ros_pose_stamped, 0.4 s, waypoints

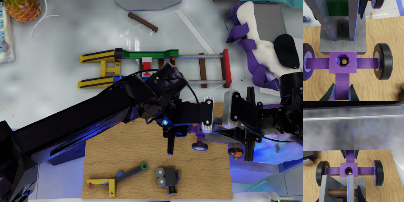R 218 -173 135, 14 77 -62, 98 -18 0, 22. L 230 -110 88, -10 -57 -82, -99 17 0, 14. Camera -5 -2 855, 37 -2 -93, -4 -100 1
right_pose: {position: {x: 0.2180, y: -0.1734, z: 0.1355}, orientation: {x: -0.691, y: -0.577, z: -0.332, w: 0.280}}
right_gripper: {position: 0.0219}
left_pose: {position: {x: 0.2299, y: -0.1103, z: 0.0882}, orientation: {x: 0.613, y: -0.730, z: 0.197, w: 0.232}}
left_gripper: {position: 0.0137}

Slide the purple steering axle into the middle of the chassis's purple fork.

right_pose: {position: {x: 0.2180, y: -0.1735, z: 0.1354}, orientation: {x: -0.691, y: -0.577, z: -0.332, w: 0.280}}
right_gripper: {position: 0.0000}
left_pose: {position: {x: 0.2287, y: -0.1109, z: 0.0888}, orientation: {x: 0.613, y: -0.730, z: 0.197, w: 0.231}}
left_gripper: {position: 0.0287}
